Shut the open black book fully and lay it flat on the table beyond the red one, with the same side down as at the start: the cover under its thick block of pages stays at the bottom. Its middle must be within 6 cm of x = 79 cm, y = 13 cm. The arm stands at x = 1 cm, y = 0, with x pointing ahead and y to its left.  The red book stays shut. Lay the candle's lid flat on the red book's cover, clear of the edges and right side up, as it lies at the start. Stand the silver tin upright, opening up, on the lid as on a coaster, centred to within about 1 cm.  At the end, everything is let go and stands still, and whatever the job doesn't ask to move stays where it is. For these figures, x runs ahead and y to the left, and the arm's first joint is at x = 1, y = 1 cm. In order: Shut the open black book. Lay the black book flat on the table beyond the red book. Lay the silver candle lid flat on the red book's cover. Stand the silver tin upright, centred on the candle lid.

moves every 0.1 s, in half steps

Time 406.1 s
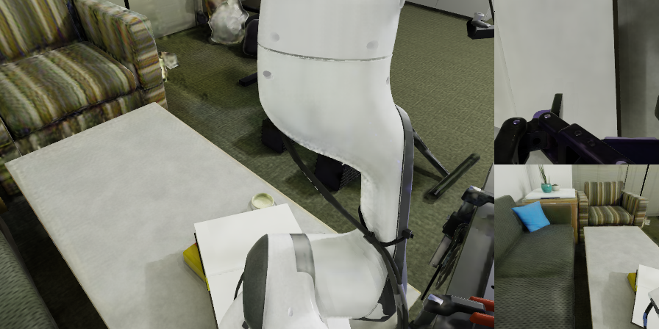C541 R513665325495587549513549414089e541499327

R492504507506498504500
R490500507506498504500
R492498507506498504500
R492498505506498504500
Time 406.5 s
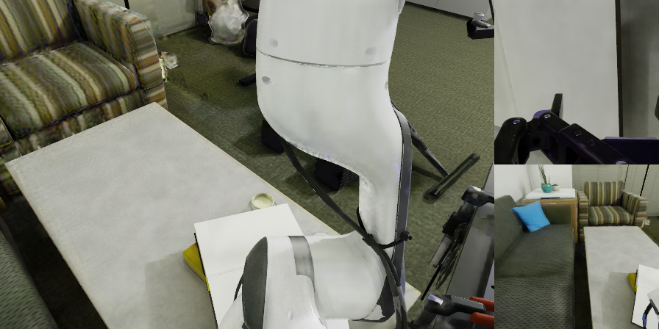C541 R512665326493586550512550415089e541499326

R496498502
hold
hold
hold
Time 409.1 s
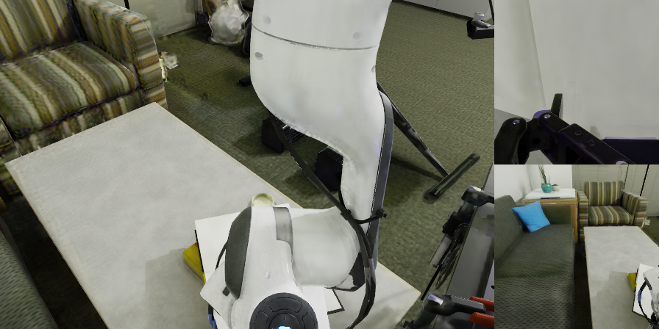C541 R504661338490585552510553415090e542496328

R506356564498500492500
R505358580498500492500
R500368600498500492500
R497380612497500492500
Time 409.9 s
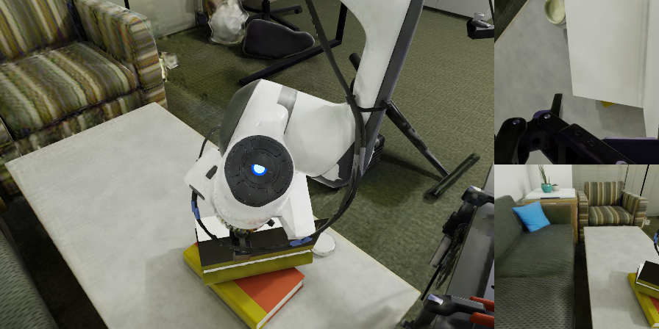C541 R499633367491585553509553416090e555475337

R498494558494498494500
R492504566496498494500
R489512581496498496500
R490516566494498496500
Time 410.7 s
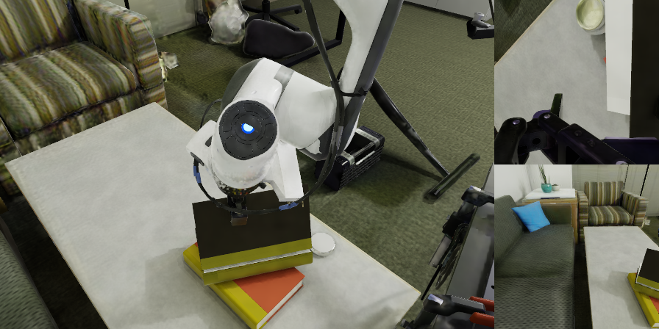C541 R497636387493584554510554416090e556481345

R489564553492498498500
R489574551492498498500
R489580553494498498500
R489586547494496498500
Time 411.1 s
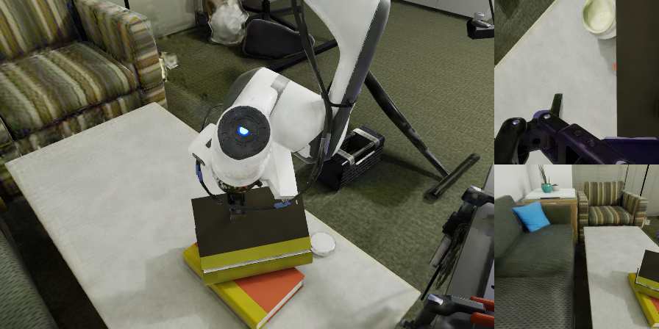C541 R497643395494584553509554416090e555490349

R492584538494496498500
R490576527494496500500
R491558519494496500500
R489548515496494500500
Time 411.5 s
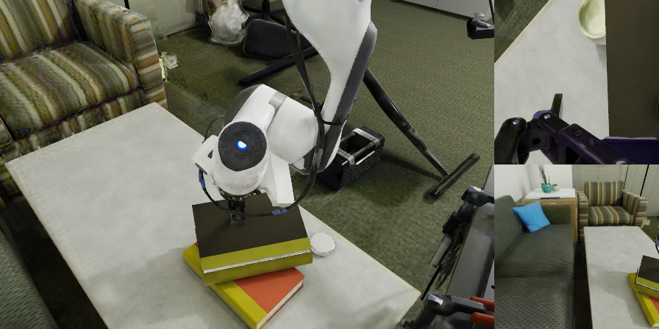C541 R497653399495585553509553416090e554499352

R491540511496494500500
R493536510496494500500
R495532510496494500500
R495532510496494500500
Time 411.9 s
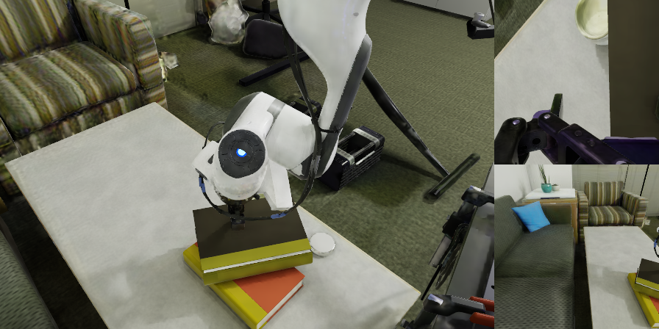C541 R497657400494585553510553416090e553503352

R496530508494496500500
R498530508494496500500
R498526506494496500500
R498522506496496500500
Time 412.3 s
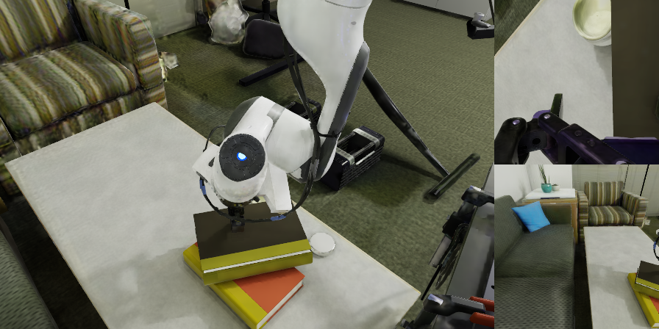C541 R496659401494585553509553416090e553505353

R498516504496496500500
R498512502496496500500
R498510502496496500500
R498510502496496500500
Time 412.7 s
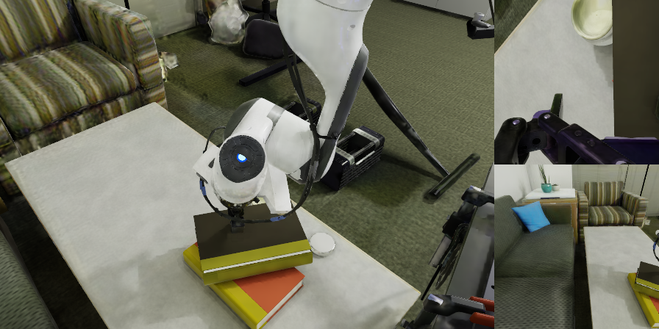C541 R496660401494585552510553416090e553506353

R500508502496496500500
R500508502
R500504502
hold
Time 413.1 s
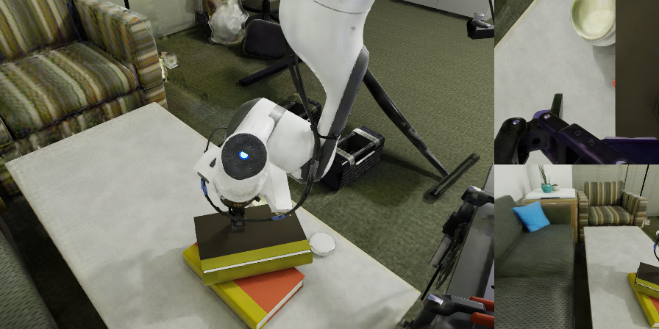C541 R496661402493586551511551415090e554507354

hold
hold
hold
hold
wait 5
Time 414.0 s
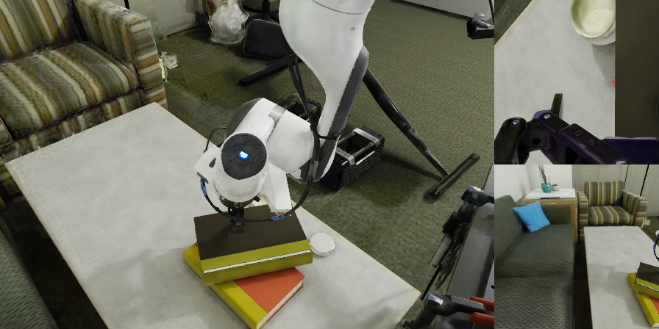C541 R496661401493586551511551415090e554508354

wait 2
R512490525492498498500
R525482552484494495500
R530478562480496497500
R539482581476494497500
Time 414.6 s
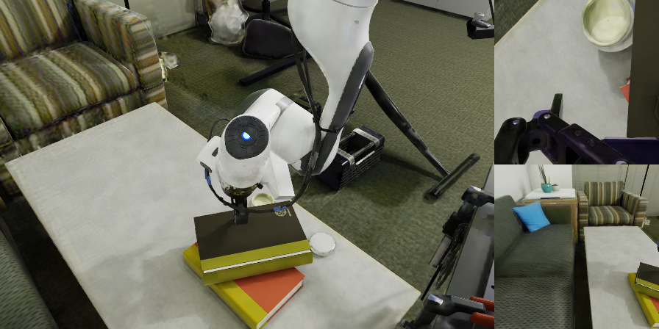C541 R498660407493589545515546412090e558507358

R541488585472494496500
R539496583470492496500
R526502560476494499500
R525520556476494499500
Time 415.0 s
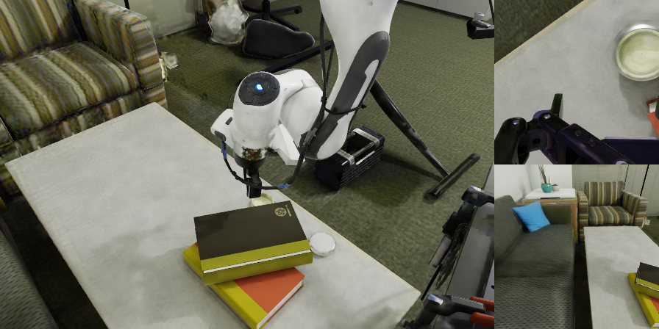C541 R504657419495593535519536408090e567507368

R525536554474494498500
R517538543478494499500
R513562523484498499500
R508582498492500500500
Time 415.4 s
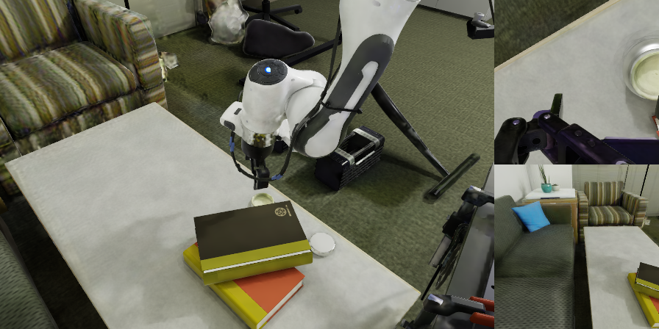C541 R509662427494597525522526406090e577514375

R501576486
R493556482
R491532487
R497512482
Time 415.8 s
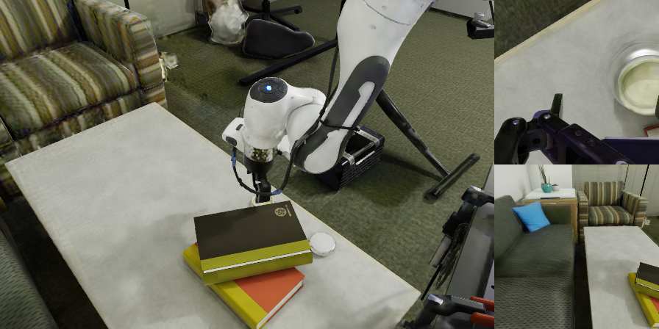C541 R509670423495597523523523405090e576521374

R504502472502506500500
R527498454502520500500
R552496435502532500500
R569490424502542498500
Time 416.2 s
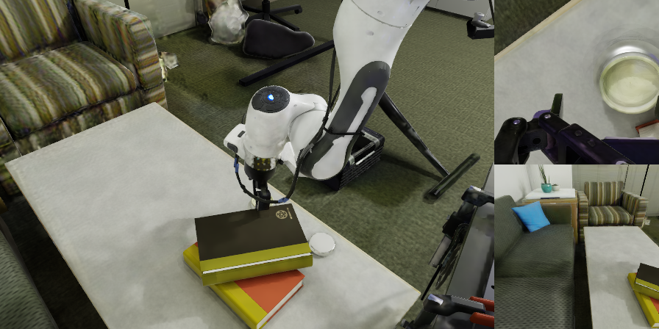C541 R511672418495597524515524404089e573519372

R576484412500548496500
R563482424498538496500
R561482414498538496500
R562482408498542498500
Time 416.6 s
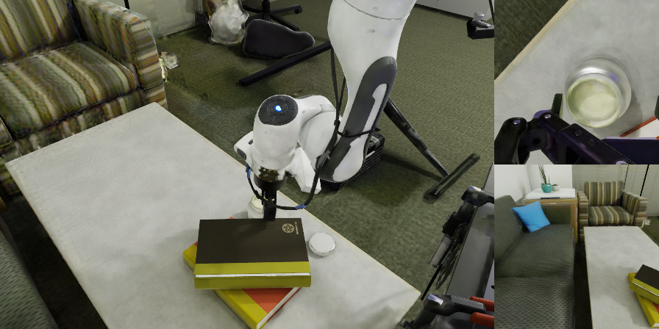C541 R518671410500597525497525403089e567514368

R553484421498534498500
R552484411498538498500
R550484403498542498500
R541486416498534498500
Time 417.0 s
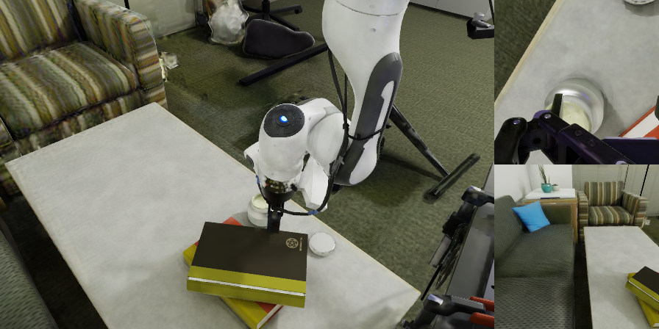C541 R523671400504597524480525405089e562509363

R538486406498536498500
R536484400498542498500
R531484416498534498500
R528484408498538498500
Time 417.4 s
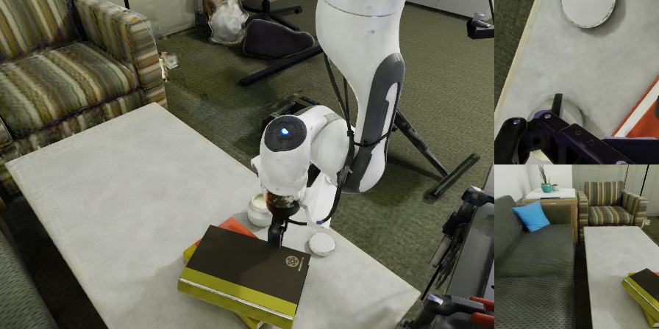C541 R526671390508597522465524410089e558506359

R526484403500542498500
R523484419500536498500
R518484441502524498500
R514484465502516496500
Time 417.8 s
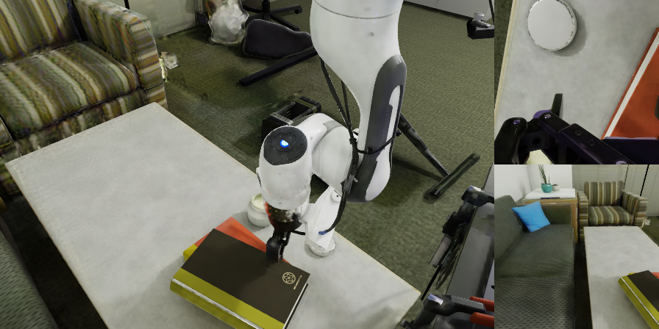C541 R527671380511597521453523415089e555504355

R519444489504512496500
R522406503504510496500
R503400482515508491500
R486404463523506483500
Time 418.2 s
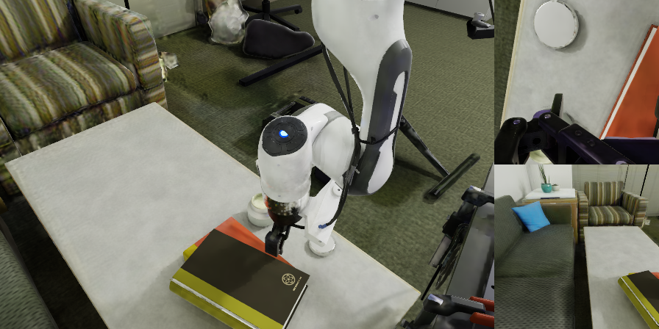C541 R527665380511597521452524416089e555499354

R483426451525506482500
R472446430529508480500
R471458424533508478500
R470464428533508478500
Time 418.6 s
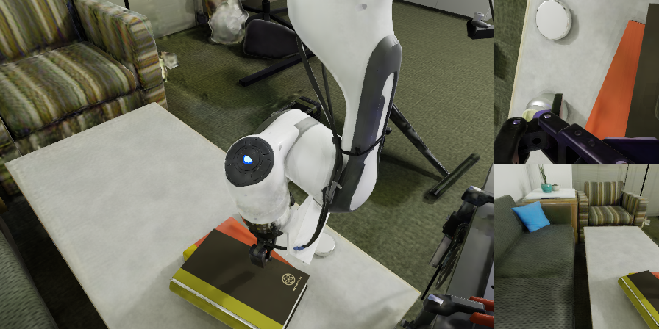C541 R520657370520591535455540420089e549492341

R464466430535508480500
R456466435535508482500
R454470441535508482500
R450478441531508484500
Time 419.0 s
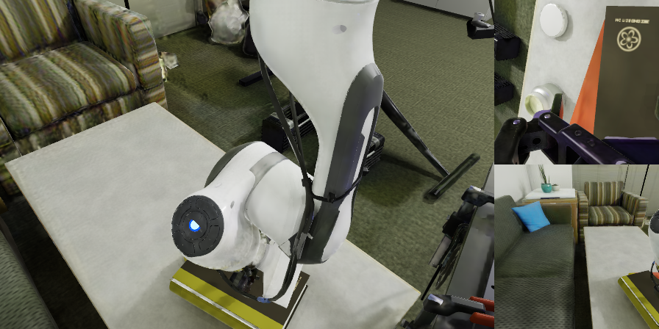C541 R513652359529582549460557428089e543492327

R446488441529508486500
R446500441527506486500
R444512440525506488500
R441520442523506489500
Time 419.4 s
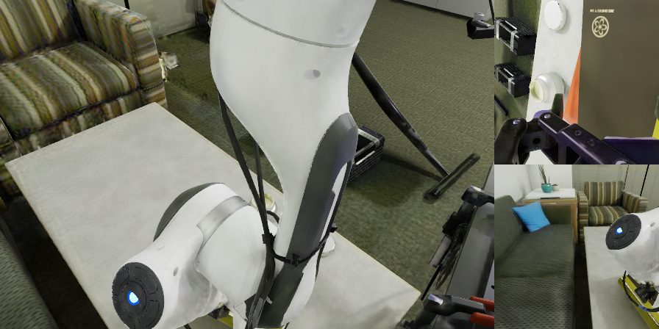C541 R505650350533575557463566435089e540496318

R443524446519506489500
R456522461515506491500
R461528476513506491500
R469532486511504491500
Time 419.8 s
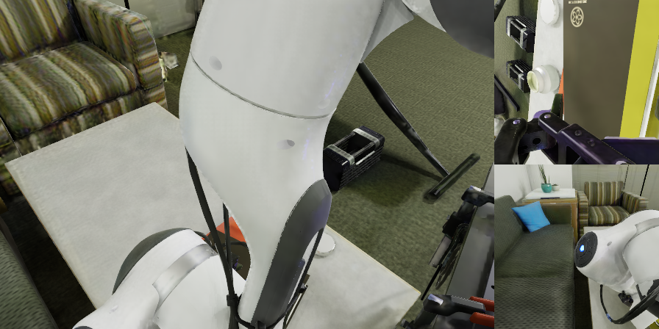C541 R496653342536569563465573441089e537507310

R472534492508504493500
R478532493508504493500
R483528491506504492500
R485522491506504492500
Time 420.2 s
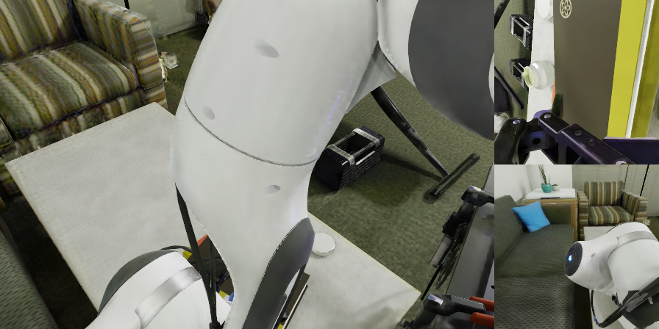C541 R493657341537566565466575443089e537515308

R487518491506504494500
R489516491506504494500
R491514489506504494500
R493512492504504494500
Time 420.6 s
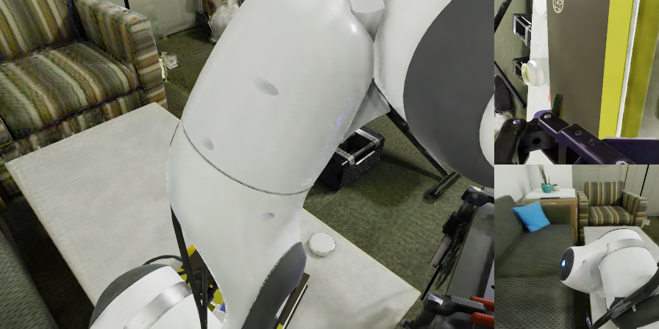C541 R490659340538565566467576444089e537520306

R497510492504504494500
R500506496502504494500
R502502496502504496500
R504500498502504496500
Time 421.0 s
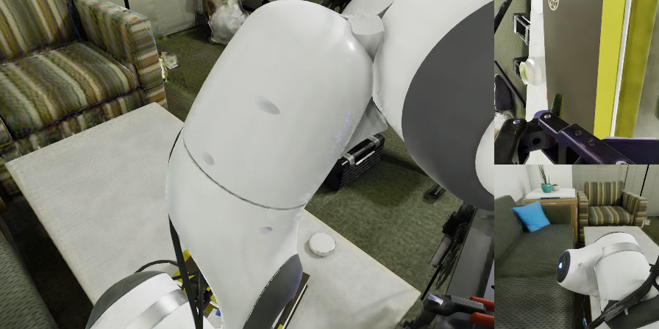C541 R489661340538564567467577445089e537522305

R506498496502504496500
R508498497502504496500
R506498496
hold
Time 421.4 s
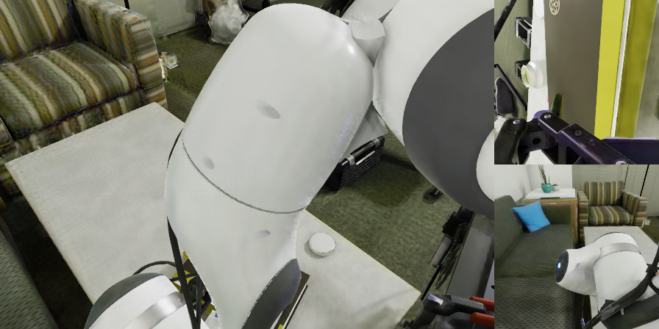C541 R490660339540564566467577446089e537523305

hold
R500500504
R500500506
R500500506
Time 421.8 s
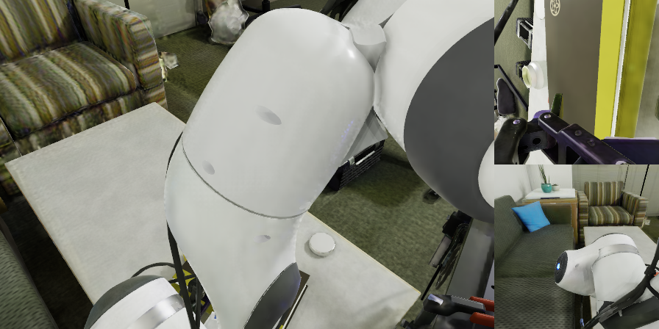C541 R490660339540563566467578446089e537524304

hold
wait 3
R507526508
R515552517500502500500
R520574525
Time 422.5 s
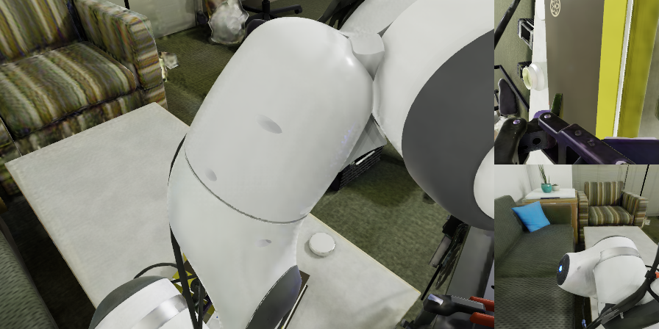C541 R492663341541562567468578447089e537526305

R520584527
R515572523
R512554525
R508536527
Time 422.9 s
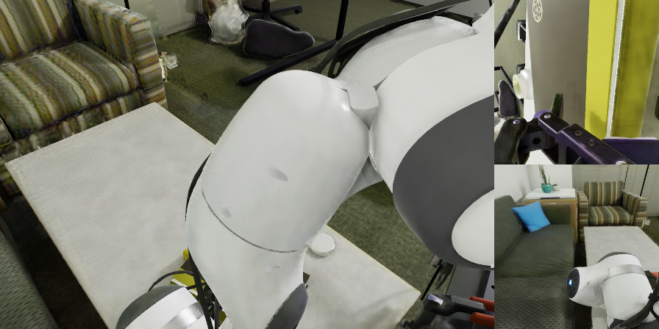C541 R496672345542561567468579448089e539534305

R506526528496502504500
R505518520496504504500
R507514518496504504500
R507512516494502502500
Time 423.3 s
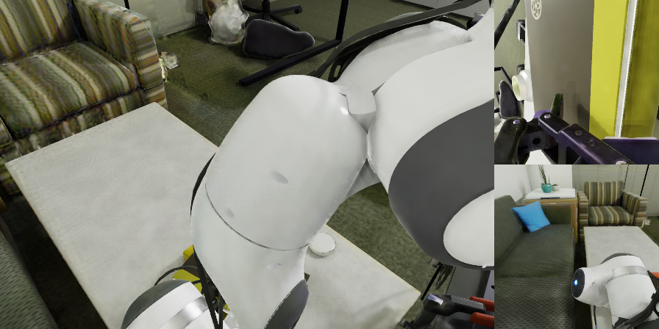C541 R497674348542561568468579448089e539535306

R509510517494502502500
R513510517
R515510517
R517510517
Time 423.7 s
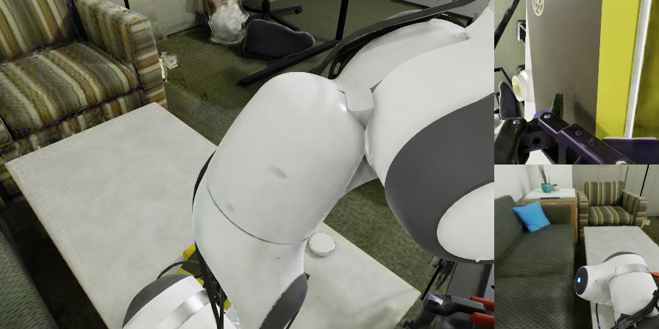C541 R497674350542561567468579448089e539535307

R517508513
R514508507
R512506503
R510504501
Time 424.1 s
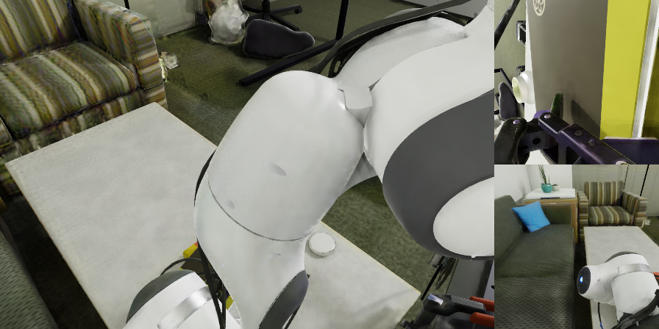C541 R498674351542561567467579448089e539535308

R510504501
R510504501
R508502502
R506498502
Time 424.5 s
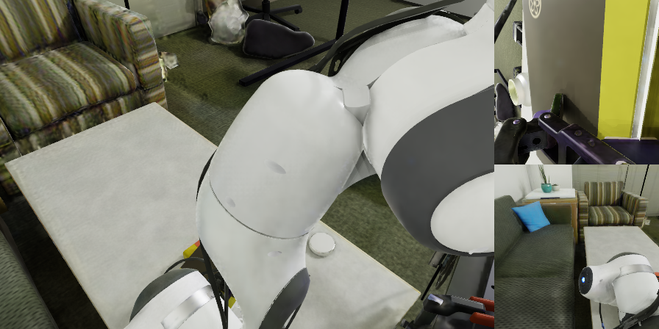C541 R498676351542562566467578447089e539535309

R504494502
R504494502
R504496500
hold
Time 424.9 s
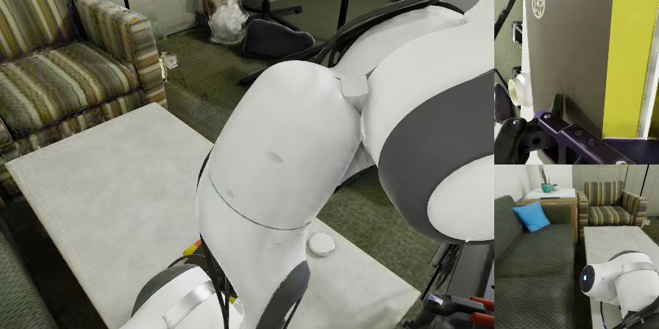C541 R499675352542563565467577446089e539534310

hold
hold
hold
R500476500502502502494
R500454500502502502494
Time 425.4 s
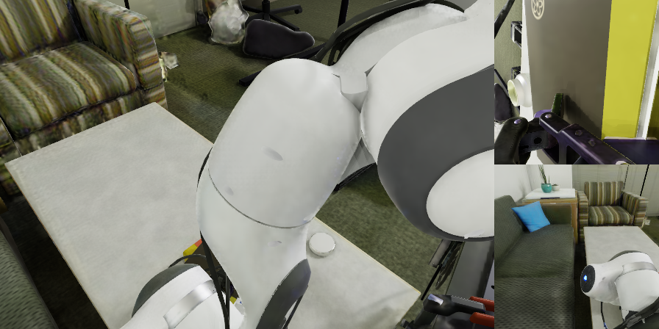C541 R499675351542564565467577446086e539532310

R502430504502500500485
R500412508504500500489
R501400512504500500476
R505398516504502500484
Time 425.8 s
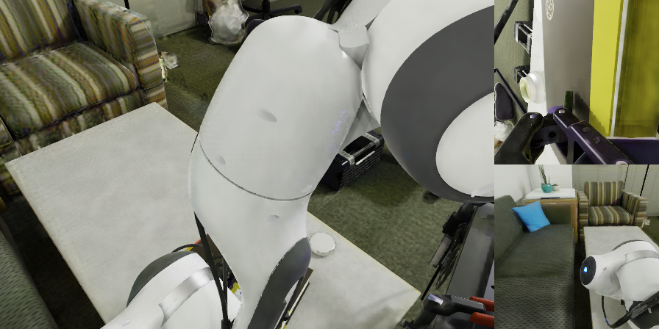C541 R499666351541564565467577446066e537523310

R511400521504500500469
R514402529504500500479
R512428525502500500460
R509452519502500502460
